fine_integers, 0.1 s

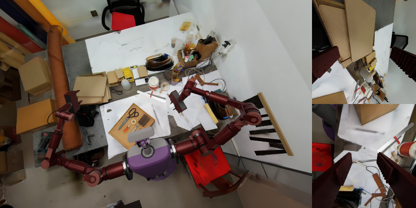R 325 -285 304, -4 20 -98, 98 20 0, 44. L 662 466 267, 62 -17 -76, 73 -23 65, 92. Camera 139 -80 1417, 22 -7 -97, -29 -96 0
32468,-28473,30404,-18798,-23118,-1971,4434,66196,46631,26713,20361,15043,5798,9192

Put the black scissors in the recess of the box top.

done
